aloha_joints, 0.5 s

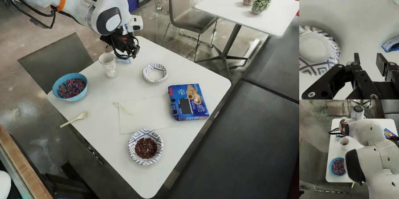R joints 13 49 -7 -85 9 145 0, 756 100 127, 18 3 -98, -2 100 3, 34. Camera 313 -405 650, 43 37 -82, 64 -77 -1
[0.223, 0.855, -0.116, -1.482, 0.151, 2.535, 0.007, 0.39]

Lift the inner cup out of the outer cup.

[0.360, 0.685, -0.154, -1.635, 0.119, 2.373, 0.208, 0.39]
